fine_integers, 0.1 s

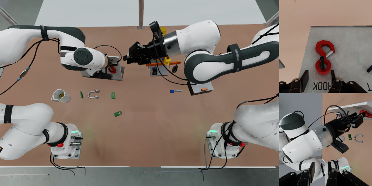R 289 75 456, -3 90 -43, 4 -43 -90, 30. L 433 216 213, 49 -7 -87, 12 99 -1, 48. Camera -53 19 935, 36 1 -93, -1 -100 -1
28854,7514,45613,-20190,-587,116,3000,43278,21583,21292,1580,26248,-594,4790

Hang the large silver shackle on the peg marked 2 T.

28861,7500,45605,-20185,-583,132,3062,41352,22453,22619,1499,26606,-475,4824
